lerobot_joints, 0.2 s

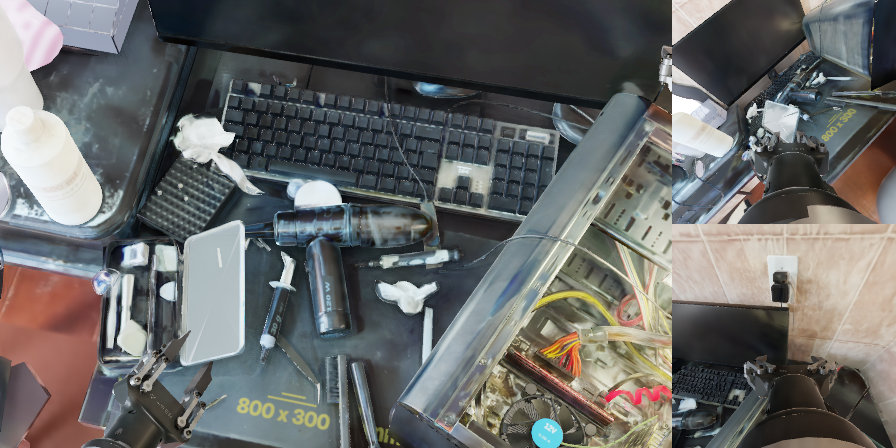R joints -122 -47 67 105 129 -2 30, 653 -216 290, 78 11 -61, 15 -99 1, 102. L joints 124 -78 -43 -129 25 8 18, 312 257 58, 83 -15 -54, -46 -73 -51, 39. Camera 98 54 975, 40 8 -91, 20 -98 0
{"right_j1.pos": -121.8, "right_j2.pos": -46.7, "right_j3.pos": 67.2, "right_j4.pos": 105.5, "right_j5.pos": 129.3, "right_j6.pos": -2.5, "right_j7.pos": 29.7, "right_grip.pos": 100, "left_j1.pos": 124.2, "left_j2.pos": -77.7, "left_j3.pos": -42.8, "left_j4.pos": -128.7, "left_j5.pos": 24.8, "left_j6.pos": 7.8, "left_j7.pos": 18.0, "left_grip.pos": 38}

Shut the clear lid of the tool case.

{"right_j1.pos": -121.8, "right_j2.pos": -46.7, "right_j3.pos": 67.2, "right_j4.pos": 105.5, "right_j5.pos": 129.3, "right_j6.pos": -2.5, "right_j7.pos": 29.7, "right_grip.pos": 100, "left_j1.pos": 125.1, "left_j2.pos": -79.2, "left_j3.pos": -45.7, "left_j4.pos": -130.2, "left_j5.pos": 11.1, "left_j6.pos": 11.3, "left_j7.pos": 18.5, "left_grip.pos": 37}
